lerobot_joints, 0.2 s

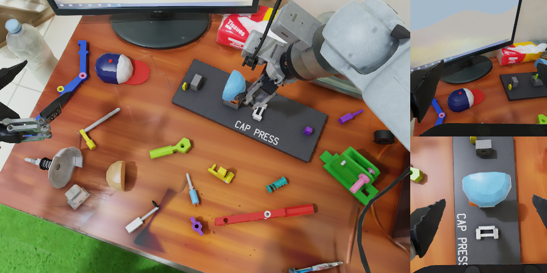R joints 35 68 -79 68 59 -32 -44, 592 39 139, 7 47 -88, 99 -13 1, 84. L joints 102 -56 -71 -134 -49 27 16, 424 333 283, 93 -26 -25, -26 -97 2, 92. Camera 240 4 842, 29 10 -95, 32 -95 0
{"right_j1.pos": 34.9, "right_j2.pos": 68.1, "right_j3.pos": -79.3, "right_j4.pos": 68.2, "right_j5.pos": 58.6, "right_j6.pos": -31.5, "right_j7.pos": -44.4, "right_grip.pos": 91, "left_j1.pos": 101.5, "left_j2.pos": -55.8, "left_j3.pos": -71.2, "left_j4.pos": -133.6, "left_j5.pos": -49.3, "left_j6.pos": 26.9, "left_j7.pos": 16.4, "left_grip.pos": 100}

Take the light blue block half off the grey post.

{"right_j1.pos": 35.1, "right_j2.pos": 68.4, "right_j3.pos": -79.8, "right_j4.pos": 67.9, "right_j5.pos": 58.7, "right_j6.pos": -31.5, "right_j7.pos": -44.5, "right_grip.pos": 91, "left_j1.pos": 101.5, "left_j2.pos": -55.8, "left_j3.pos": -71.2, "left_j4.pos": -133.6, "left_j5.pos": -49.3, "left_j6.pos": 26.9, "left_j7.pos": 16.4, "left_grip.pos": 100}
